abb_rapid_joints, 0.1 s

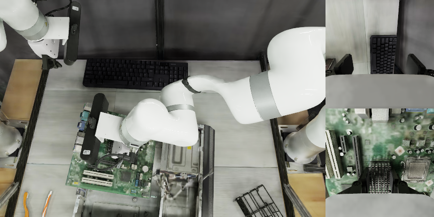R joints 24 20 -16 75 0 33 13, -75 98 195, 3 39 -92, 100 -8 0, 36. L joints 14 -40 16 34 24 67 20, 225 303 260, 26 0 -96, 96 0 26, 88. Camera -312 -37 973, 43 0 -90, 2 -100 1
T_ROB_R: MoveAbsJ [24.3,19.5,-16.2,75.1,0.5,32.6,13.3], vmax, fine, tool0;
T_ROB_R: g_MoveTo 36.5;
T_ROB_L: MoveAbsJ [14.4,-39.8,15.8,34.1,24.0,67.0,20.0], vmax, fine, tool0;
T_ROB_L: g_MoveTo 88.3;

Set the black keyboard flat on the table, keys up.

T_ROB_R: MoveAbsJ [24.2,19.8,-16.2,75.0,0.5,32.5,13.3], vmax, fine, tool0;
T_ROB_R: g_MoveTo 0.0;
T_ROB_L: g_MoveTo 88.8;
